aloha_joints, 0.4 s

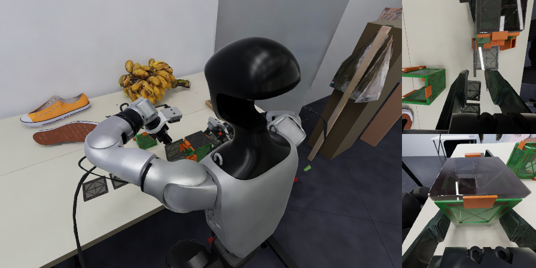R joints -41 -60 53 12 47 -12 57, 261 -77 37, 6 91 -41, 100 -7 0, 73. L joints -96 54 -78 -2 -42 47 -57, 303 45 104, 4 -38 -92, -100 5 -6, 28. Camera -175 232 572, 62 -43 -66, -57 -83 0
[-1.680, 0.939, -1.363, -0.027, -0.728, 0.812, -0.998, 0.35, -0.711, -1.050, 0.922, 0.207, 0.819, -0.214, 0.995, 0.89]

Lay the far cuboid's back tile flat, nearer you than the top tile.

[-1.639, 0.783, -1.401, 0.133, -0.711, 0.812, -1.005, 0.37, -0.715, -1.057, 0.926, 0.203, 0.819, -0.194, 0.990, 0.73]
